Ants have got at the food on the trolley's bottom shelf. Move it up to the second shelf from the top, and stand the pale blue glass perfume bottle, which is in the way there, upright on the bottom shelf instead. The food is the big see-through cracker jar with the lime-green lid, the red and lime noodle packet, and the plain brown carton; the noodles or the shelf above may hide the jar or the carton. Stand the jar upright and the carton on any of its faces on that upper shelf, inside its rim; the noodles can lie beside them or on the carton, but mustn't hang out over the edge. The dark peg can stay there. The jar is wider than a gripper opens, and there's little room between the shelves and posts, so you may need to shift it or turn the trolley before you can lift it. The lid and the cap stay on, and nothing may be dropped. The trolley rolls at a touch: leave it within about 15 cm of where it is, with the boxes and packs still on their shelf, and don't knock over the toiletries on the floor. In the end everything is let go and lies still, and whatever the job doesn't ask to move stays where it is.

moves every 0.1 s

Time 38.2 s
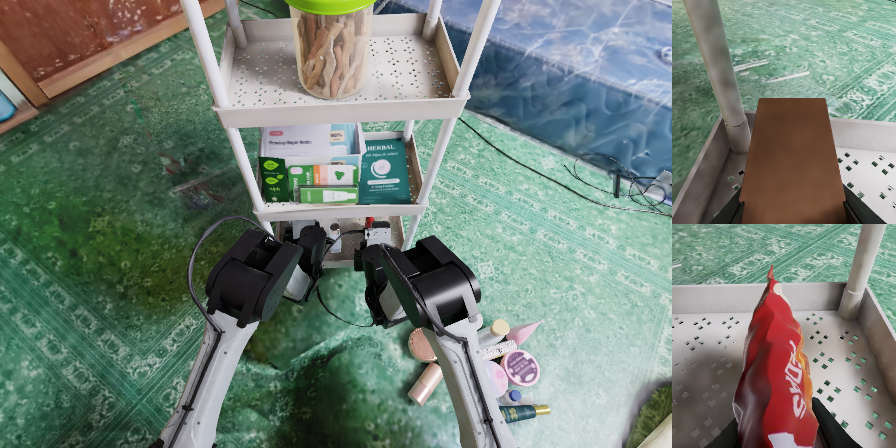C558 R517700365498537593600499503023 L471699376481532593598500520040

R500500499500500500490 L498503499500499500505
R500500499500500500490 L498503499
R501500500500500500491 L498503499
R501500500500500500492 L498503499
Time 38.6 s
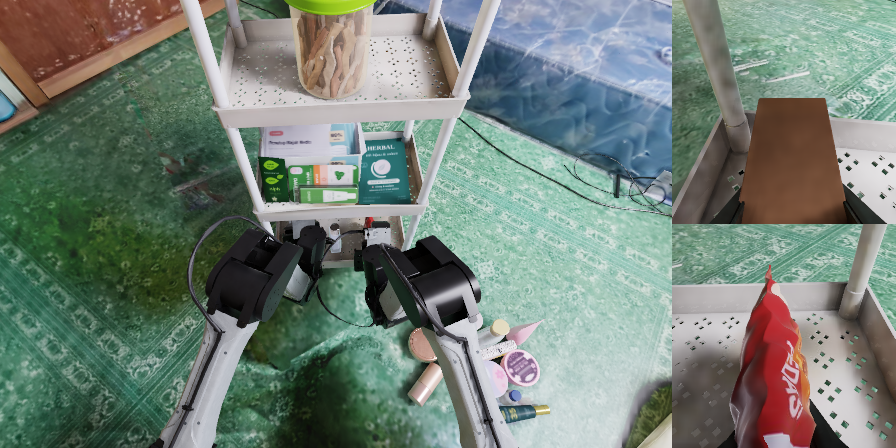C558 R517700365498537593600499503017 L471699376481532593598500520040

R501500500500500500495 L498503499
R501500500500500500495 L499503499
R501488500501501501505 L500490499501499499500
R501476500503501501500 L501477499503499498500
R502470499503501501500 L501474490503498499500
